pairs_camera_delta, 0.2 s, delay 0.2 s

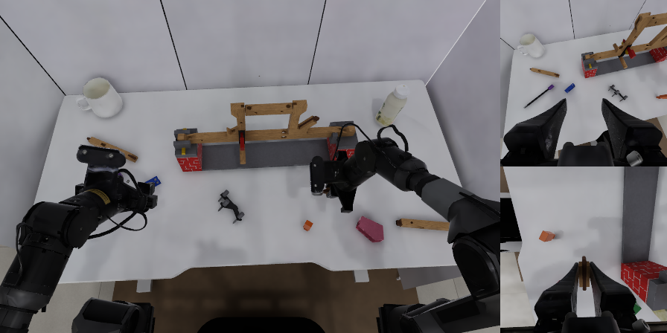R 201 59 789, -16 39 91, 2 -92 39, 17. L -231 38 638, 12 -18 98, 98 15 -9, 59. Camera 834, -2 -44 -90

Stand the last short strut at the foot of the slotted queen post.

R: position x=-20 y=-19 z=-24 rotation rx=-2.5 ry=+0.7 rz=+21.2 grip=-17 | L: position x=+0 y=+0 z=+0 rotation rx=+0.0 ry=+0.1 rz=+0.1 grip=+1
